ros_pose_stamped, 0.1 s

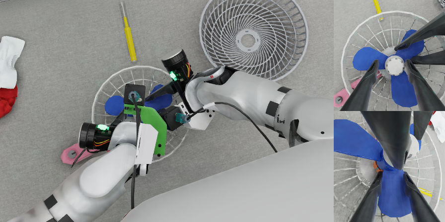R 317 12 75, 16 78 -61, 86 19 47, 27. L 310 38 112, 61 -26 -75, -42 -91 -3, 38. Camera 159 37 797, 19 -6 -98, -32 -95 0
right_pose: {position: {x: 0.3173, y: 0.0123, z: 0.0752}, orientation: {x: -0.482, y: -0.756, z: -0.413, w: 0.159}}
right_gripper: {position: 0.0273}
left_pose: {position: {x: 0.3096, y: 0.0379, z: 0.1124}, orientation: {x: 0.911, y: -0.205, z: 0.351, w: 0.062}}
left_gripper: {position: 0.0379}

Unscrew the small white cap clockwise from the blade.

right_pose: {position: {x: 0.3173, y: 0.0121, z: 0.0752}, orientation: {x: -0.482, y: -0.756, z: -0.413, w: 0.159}}
right_gripper: {position: 0.0000}
left_pose: {position: {x: 0.3060, y: 0.0372, z: 0.1067}, orientation: {x: 0.925, y: -0.146, z: 0.347, w: 0.057}}
left_gripper: {position: 0.0325}
